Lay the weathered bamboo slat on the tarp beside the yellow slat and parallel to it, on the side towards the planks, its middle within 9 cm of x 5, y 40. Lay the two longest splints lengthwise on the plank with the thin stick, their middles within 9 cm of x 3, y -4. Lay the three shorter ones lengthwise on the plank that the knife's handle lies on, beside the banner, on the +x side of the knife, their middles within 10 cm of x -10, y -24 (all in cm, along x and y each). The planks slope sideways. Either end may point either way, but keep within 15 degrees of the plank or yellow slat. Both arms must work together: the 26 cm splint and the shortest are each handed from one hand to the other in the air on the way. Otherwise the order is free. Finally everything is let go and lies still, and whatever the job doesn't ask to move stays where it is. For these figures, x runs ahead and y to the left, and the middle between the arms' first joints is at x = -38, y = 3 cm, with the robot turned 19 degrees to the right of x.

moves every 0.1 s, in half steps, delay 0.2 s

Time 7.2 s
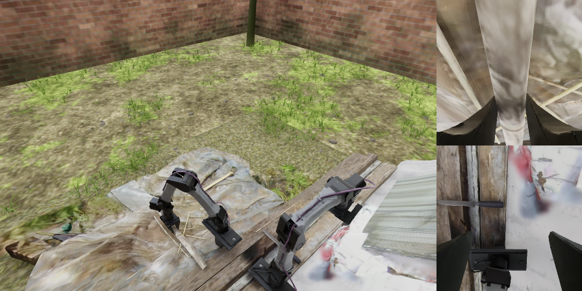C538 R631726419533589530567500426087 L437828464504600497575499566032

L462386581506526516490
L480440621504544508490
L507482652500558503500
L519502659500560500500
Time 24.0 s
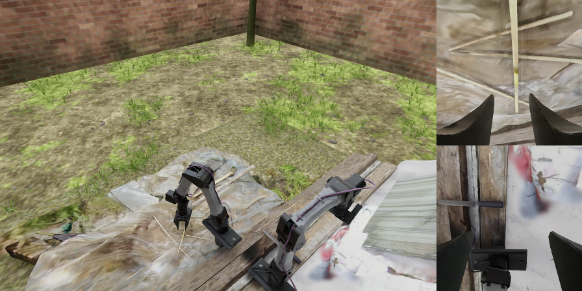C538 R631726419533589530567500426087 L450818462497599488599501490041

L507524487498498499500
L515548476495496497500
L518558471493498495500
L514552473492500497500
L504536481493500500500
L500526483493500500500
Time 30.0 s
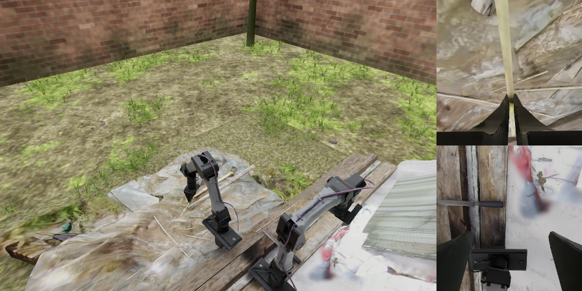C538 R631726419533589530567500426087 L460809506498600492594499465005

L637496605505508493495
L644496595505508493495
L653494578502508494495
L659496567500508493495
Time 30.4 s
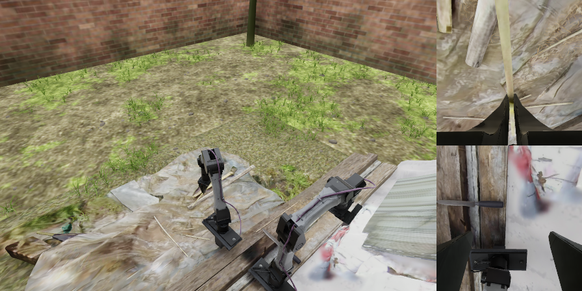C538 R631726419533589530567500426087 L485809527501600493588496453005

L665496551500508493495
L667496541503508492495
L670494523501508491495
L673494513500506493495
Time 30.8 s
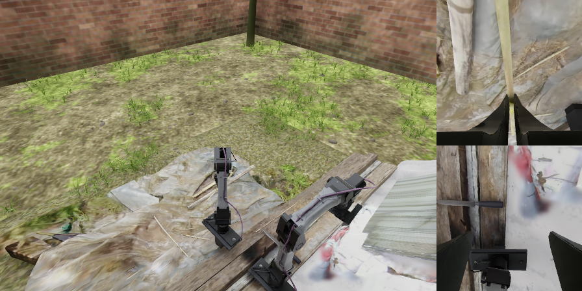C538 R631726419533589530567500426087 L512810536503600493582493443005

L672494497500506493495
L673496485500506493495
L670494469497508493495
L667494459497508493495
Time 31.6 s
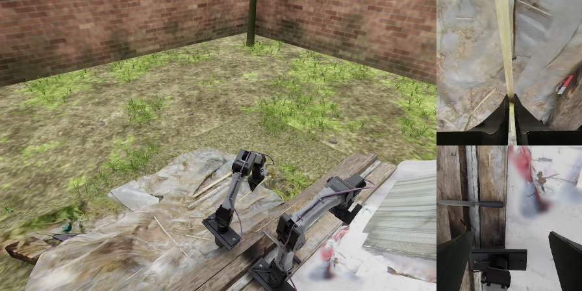C538 R631726419533589530567500426087 L567810527508599490568487428005

L637500404497506493495
L629504402497506493495
L589534406494502498495
L559564417493498503495
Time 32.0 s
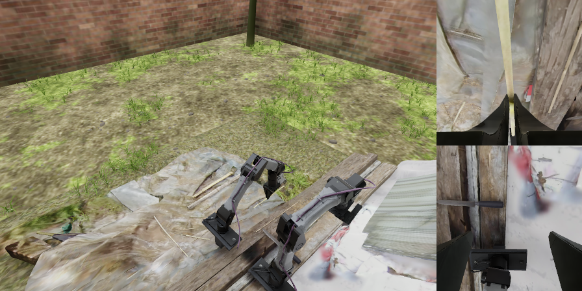C538 R631726419533589530567500426087 L588811510509599487561484422005

L530576438494496505495
L509580453494494508495
L501560478497494505495
L497542493
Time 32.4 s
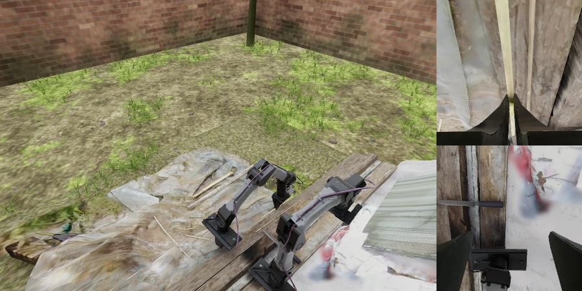C538 R631726419533589530567500426087 L597820500509598485559483421005

L500522497
L501512496
L501506496
L502506494
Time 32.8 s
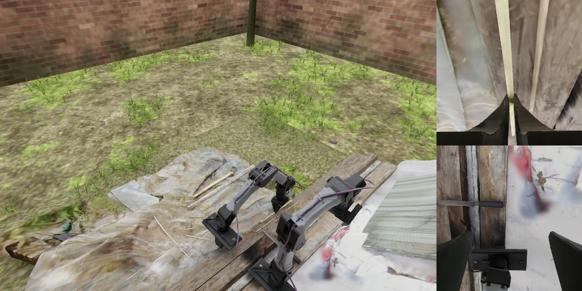C538 R631726419533589530567500426087 L596826499508598485560483422005

L502506494
L502506494
L502506494
L502506494
L501504496
L500504497
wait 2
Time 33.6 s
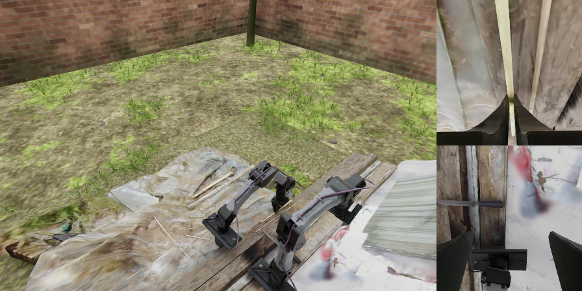C538 R631726419533589530567500426087 L596827499508598484561483423005

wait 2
L510506493498502499495
L522512483497502498495
L520508485
L521502491
L507496500500502497514
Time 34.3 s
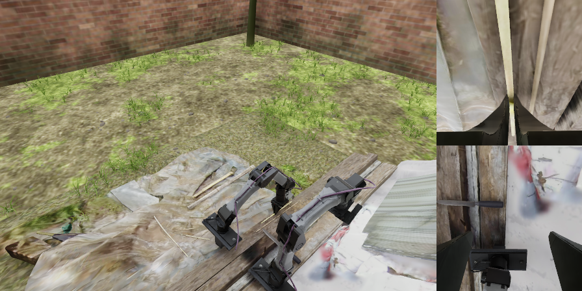C538 R631726419533589530567500426087 L596828498508598484561482423005

L494490508503502500511
L495492507503502500508
L497492505
L510440520507502493500
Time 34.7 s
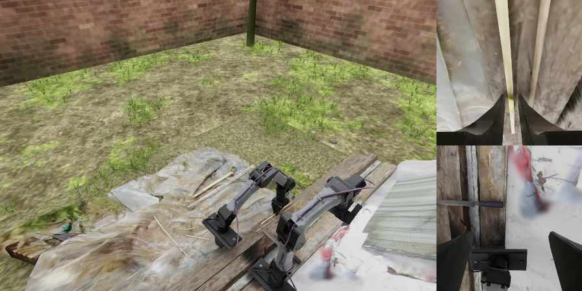C538 R631726419533589530567500426087 L597828498508598484562482423016

L526388536513502485500
L514350552513500485500
L506322571517498483500
L455364601517488490500
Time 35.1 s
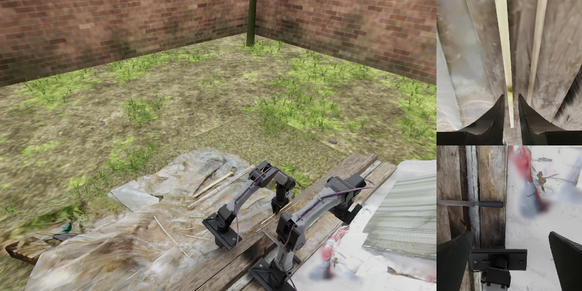C538 R631726419533589530567500426087 L596824497506598483562482423016

L406418617514480498500
L373458626511474505500
L361472622510474507500
L359470608511474505500
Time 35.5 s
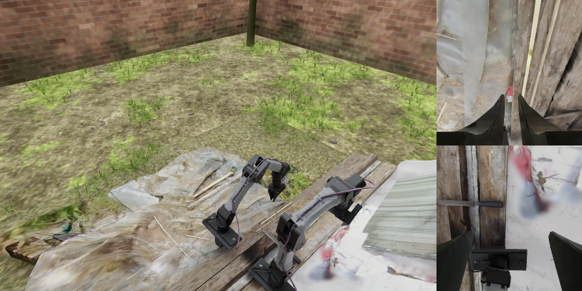C538 R631726419533589530567500426087 L588807511512598487569482430016

L358468600512476504500
L352466591514476505505
L349462591517476504505
L343462579517474504505
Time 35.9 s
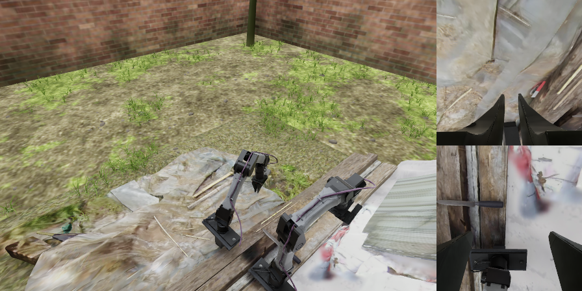C538 R631726419533589530567500426087 L561809530511599489583485447017

L338462566515474506500
L330462548513474507500
L329462540514474508500
L327464526513474509500
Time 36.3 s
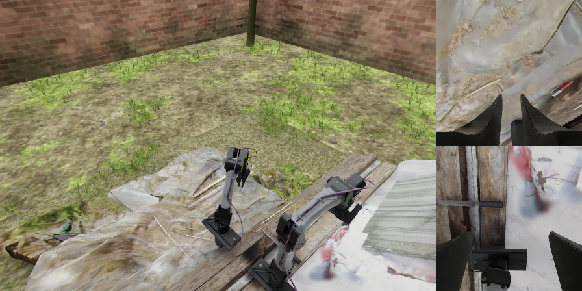C538 R631726419533590530567500426087 L535808540511599492593487464021

L325464515512474511500
L325464501512474511505
L324464488511474513505
L328462473511474513500
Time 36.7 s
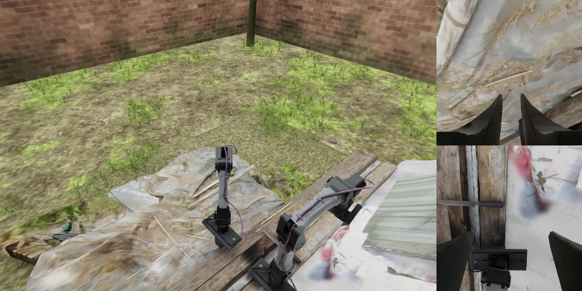C538 R631726419533590530567500426087 L507808541510599495598489484023

L329462464510474514500
L333464448510472514500
L336464437507472515500
L343464420507472515500
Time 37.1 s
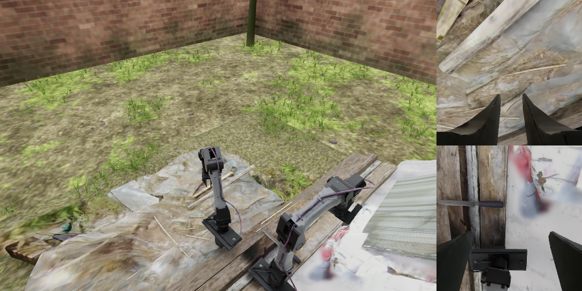C538 R631726419533590530567500426087 L480807534508600497600492504026

L349464412506472516500
L360464397504472515506
L364464391503472517506
L376466377501472516505
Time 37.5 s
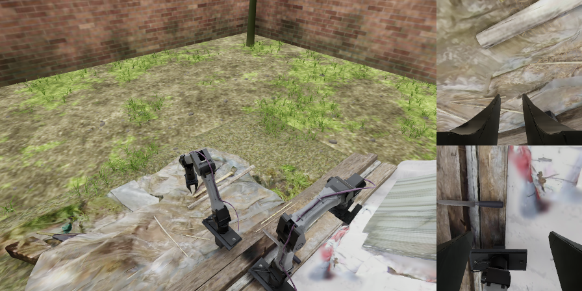C538 R631726419533590530567500426087 L459807521506600499597494523027

L385466369500472517500
L399466359498472516500
L408466353498470516500
L421466345497470515500
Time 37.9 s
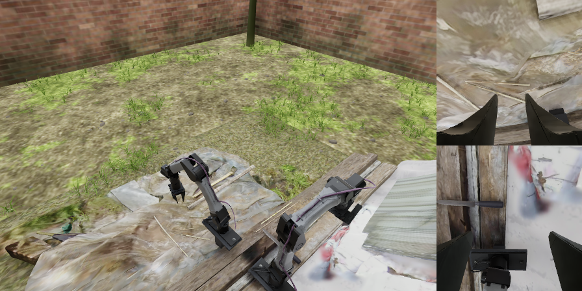C538 R631726419533590530567500426087 L440807500504600499590497543033

L433466339494470515500
L450474349494474515505
L461484362494478515505
L482524404493488507500
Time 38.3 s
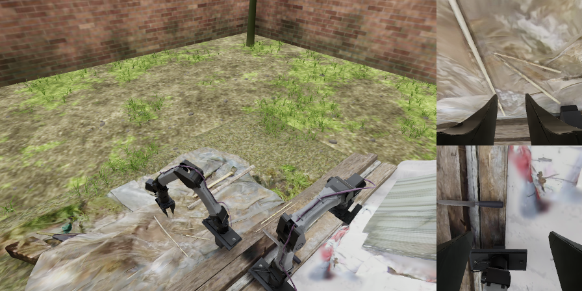C538 R631726419533590530567500426087 L429806474502600498578500562034

L498562437493496500500
L505564472495502497500
L514560488499504492500
L506526492
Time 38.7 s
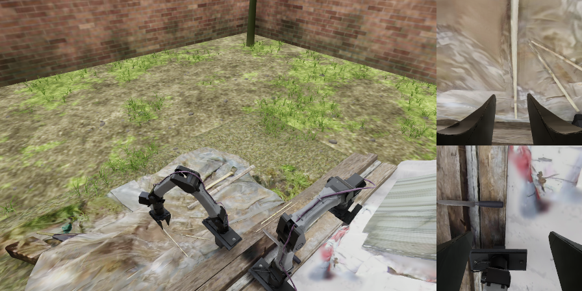C538 R631726419533590530567500426087 L425813459498600497571503570037

L496504495
L496496495
L496496495
L496496495
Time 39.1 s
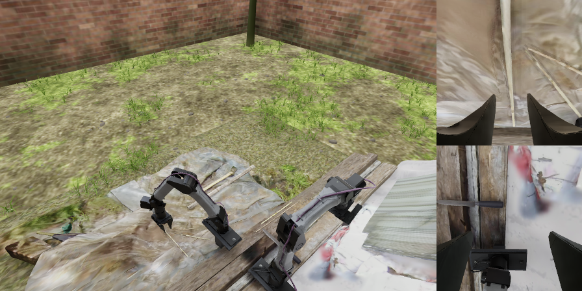C538 R631726419533590530567500426087 L427819459502600496572501569037

L496496495
L498496496
L497496498
L497496498
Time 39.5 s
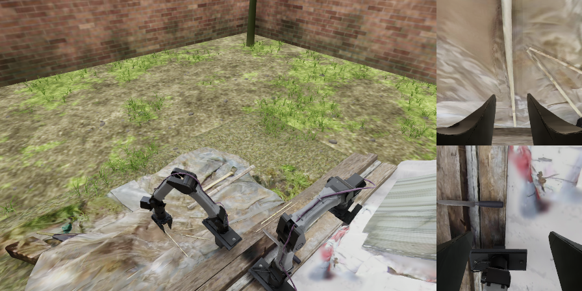C538 R631726419533590530567500426087 L427819459502600496573501569037

L497496498
L497496498
L497496498
L497496498
L497496500
L497496500
L497496500
L506516499503498500500
L511536498507496497500
L516550494503496495500
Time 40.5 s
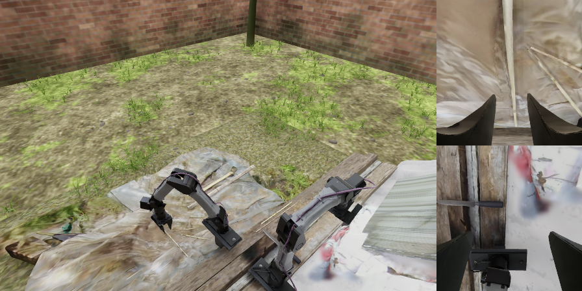C538 R631726419533590530567500426087 L427819458501600497573502569037

L519558491499496492500
L516550492497498493500
L512538494496498495500
L501520498496500499500
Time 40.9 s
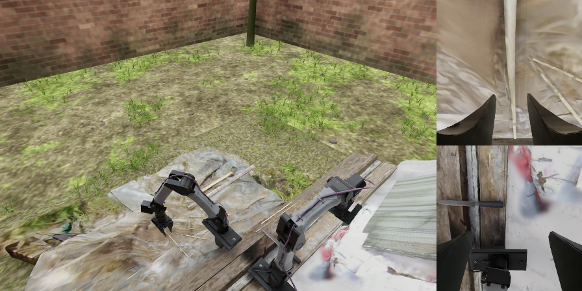C538 R631726419533590530567500426087 L428827457502600498571500570037

L495510504494504501500
L495504504494504501500
L496504502
L497504500
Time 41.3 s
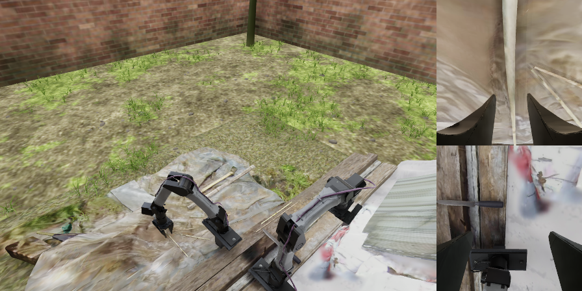C538 R631726419533590530567500426087 L428828457501600498571500570037

L497504500
L497504500
L497504500
L497504500
L497504500
L496502502
L494500501
L493498503
L493498503
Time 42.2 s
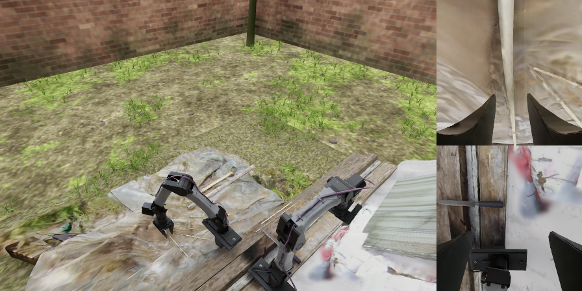C538 R631726419533590530567500426087 L428829457502600497572501569037

L493498503
L483500503504498501500
L474500506509496501500
L478500504507496500500
L489498505506496499500
L507498500501498498462
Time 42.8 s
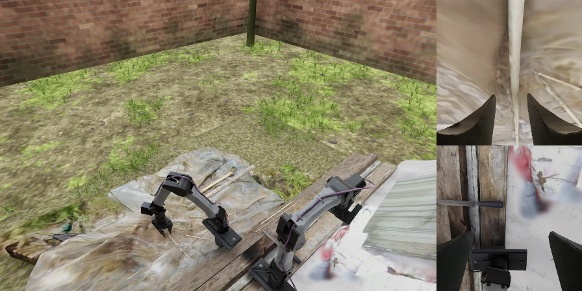C538 R631726419533590530567500426087 L425829458500600497572502569037

L521498498497500498462
L521498498497500498484
L522496493498500496495
L515494496498500499495
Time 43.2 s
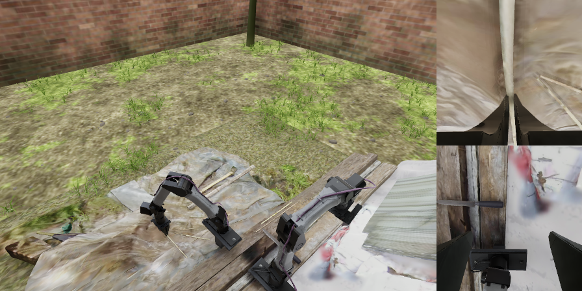C538 R631726419533590530567500426087 L425830458500600497572502569005

L512494497498500499495
L511494498
L511492498
L510492497
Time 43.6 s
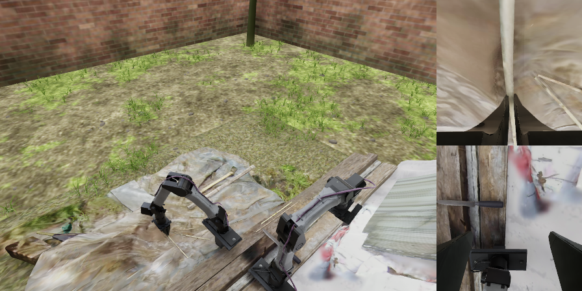C538 R631726419533590530567500426087 L426830458501600497572501569005

L510492497
L510492497
L510492497
L510492497
L510492497
L507494497
L500494500
L498494499
L498494499
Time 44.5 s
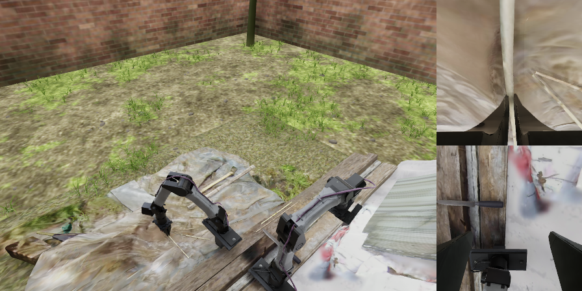C538 R631726419533590530567500426087 L427830457502600497572501569005

L498494499
L498494499
L498494499
L498494499
L498494499
L497494500
L497494500
L494494501
L471448506503498510495
L445402512504498518495
L442364520505500521495
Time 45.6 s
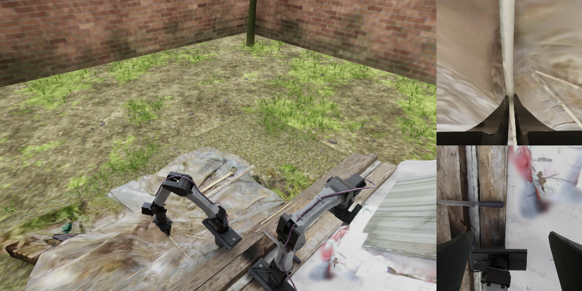C538 R631726419533590530567500426087 L428829457502600496572501569005

L441348527505500521495
L472400573504510508495
L494458619504520498495
L517496655505528493495
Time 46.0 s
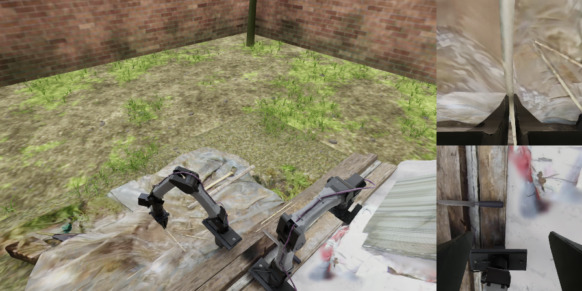C538 R631726419533590530567500426087 L423807460497600496574505567005

L529510666506528492495
L543514661506526492495
L551514659509524491495
L566512655509524491495
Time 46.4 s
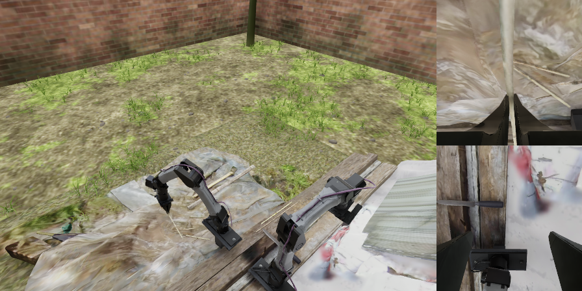C538 R631726419533590530567500426087 L428806487498600496587504550005

L577512653509524491495
L590512645507524490495
L599512640505524489495
L612514629505524489495
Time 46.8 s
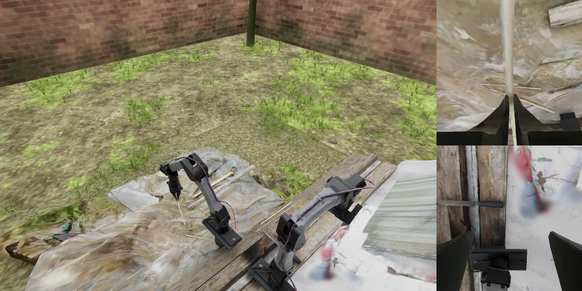C538 R631726419533590530567500426087 L438806508498600498594502534005

L619514622504522488495
L630514610504522488495
L634514605504522488495
L644514591502522487495
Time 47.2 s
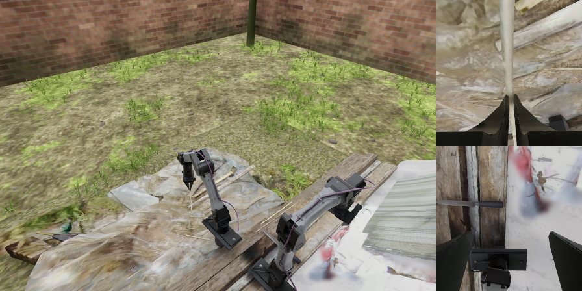C538 R631726419533590530567500426087 L460806531500600499599500513005

L649514584502522487495
L655514569500522486495
L659514559499522487495
L664514546499522487495
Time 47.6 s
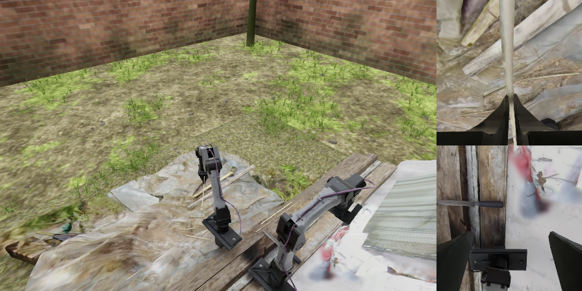C538 R631726419533590530567500426087 L481806544502600500600498496005

L667514538499522487495
L669514525497522488495
L670514516497520488495
L669514500497520488495
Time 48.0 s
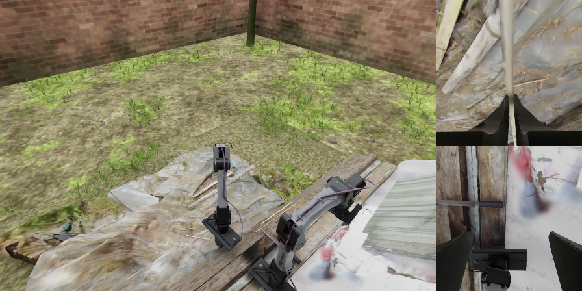C538 R631726419533590530567500426087 L512806551505600499597495476005

L669514490495520489495
L668514478494520488495
L669516470494520488495
L665516455493520490495
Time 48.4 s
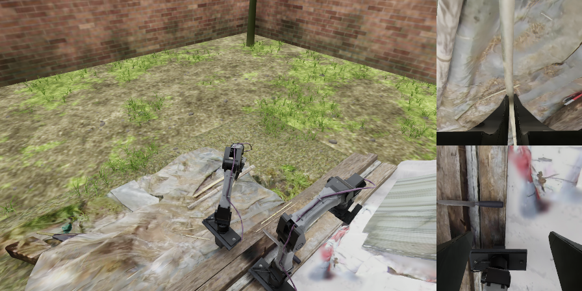C538 R631726419533590530567500426087 L540806550507600498591493459005

L660514447493520490495
L657514435491520491495
L653514427491520491495
L646514415491518491495
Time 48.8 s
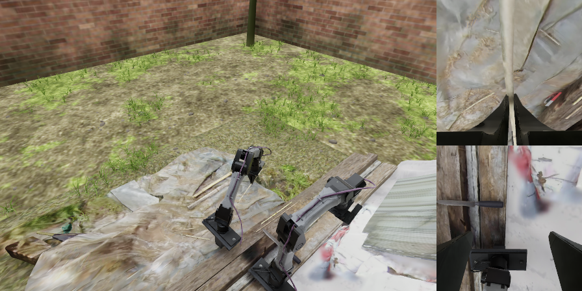C538 R631726419533590530567500426087 L564806542509600496584491446005

L642516407490518493495
L634514399490518493495
L628516393490520493495
L621520389490518493495
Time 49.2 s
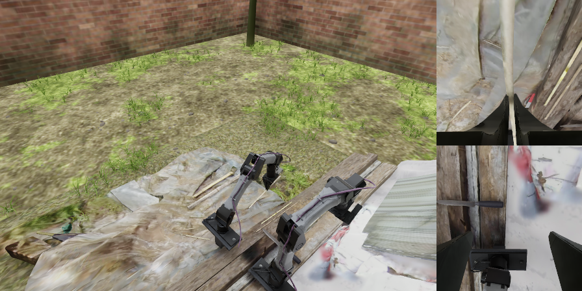C538 R631726419533590530567500426087 L587806528510599494574489434005

L617524392491516491495
L581556400488510496495
L548588409485506504495
L524602436485500504495
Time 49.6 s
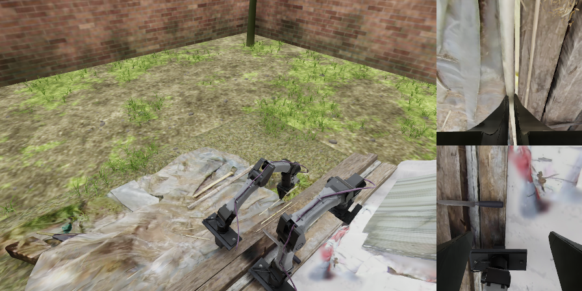C538 R631726419533590530567500426087 L606807509511599491563486423005

L506604453485496507495
L500582473488496506495
L499562484490496503495
L501544488493496500495
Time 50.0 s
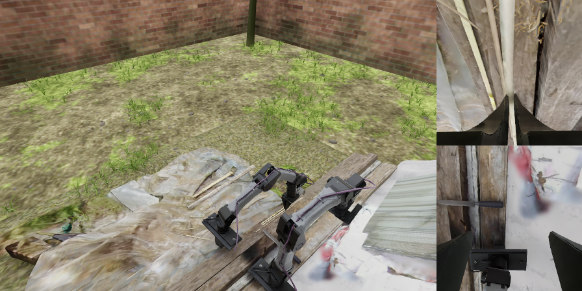C538 R631726419533590530567500426087 L611819499509599488560485421005

L501534488493498500495
L497528488492498501495
L498526489492498501495
L498526489492496501495
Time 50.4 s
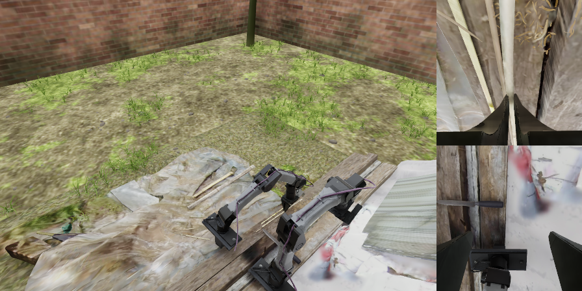C538 R631726419533590530567500426087 L611822499509599488560485421005

L499526487492496501495
L498526489492496501495
L498526489492498501495
L499526487492498501495
L498526489492498501495
L498526489492496501495
L498526489492496501495
L498526489492498501495
L510538473484496501495
L519552457476496503495
L519548460477496501495
L515532469483496500495
L506510492492496497514
